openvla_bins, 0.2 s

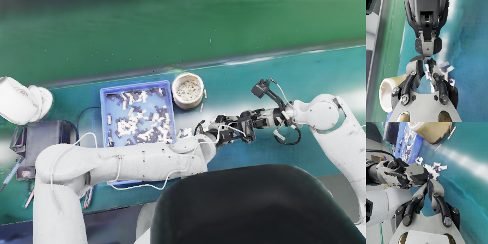R 192 -4 910, -81 10 57, 49 -40 77, 1. L 167 -1 914, 62 -41 67, 31 91 28, 10. Camera 978, 0 -21 -98

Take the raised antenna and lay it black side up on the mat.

129 128 128 128 128 128 0 128 128 128 128 128 128 8
